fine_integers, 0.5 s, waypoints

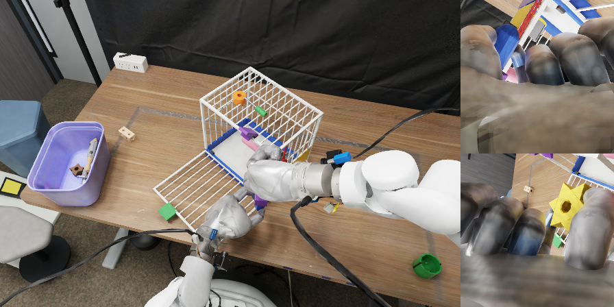R 433 -43 295, 82 16 -55, 19 -98 0, 35, tips -48 -148 219, -52 -205 221, -19 -163 137, 1 -168 131, 22 -172 125. L 426 -39 132, 46 -78 -42, 86 51 -1, 21, tips -40 146 213, -42 191 217, -11 152 137, 10 155 132, 31 158 127. Camera 35 -43 880, 58 12 -80, 21 -98 0
43346,-4268,29530,-26750,-2485,-14419,3503,-4789,-14776,21883,-5218,-20466,22067,-1863,-16325,13661,131,-16768,13133,2188,-17177,12542,42572,-3886,13230,10171,18000,-6651,2142,-4019,14595,21339,-4244,19149,21693,-1080,15240,13680,971,15497,13175,3064,15833,12678

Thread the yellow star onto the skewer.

43244,-4189,26741,-26753,-2486,-14336,1297,-4788,-14772,21884,-5204,-20440,22064,-1863,-16326,13660,130,-16769,13132,2187,-17178,12541,42587,-3846,13232,10170,17998,-6637,274,-4027,14578,21346,-4240,19141,21691,-1080,15240,13680,969,15501,13170,3064,15833,12678
